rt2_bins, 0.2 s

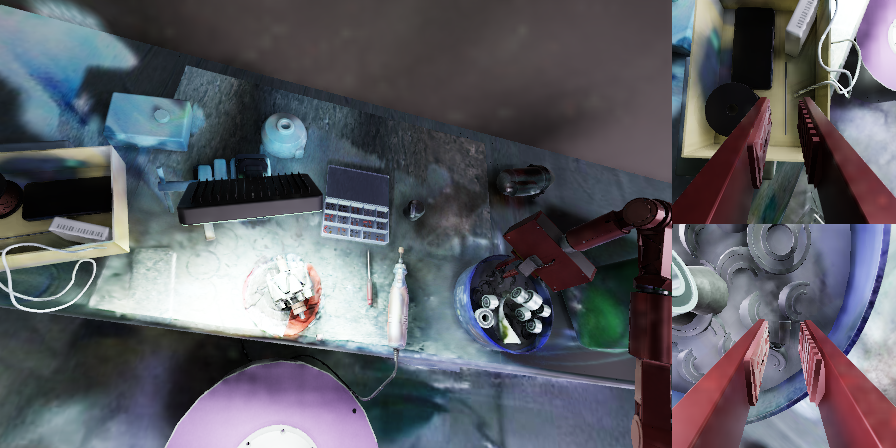R 339 -625 81, -8 16 -98, 91 42 0, 19. L 616 390 246, 0 -47 -88, -100 -1 0, 17. Base. Head -20 72. Camera 327 -21 744, 28 -30 -91, -26 -94 22

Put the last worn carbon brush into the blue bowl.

0 125 129 135 128 130 129 204 128 128 128 128 128 128 209 128 128 128 128 128
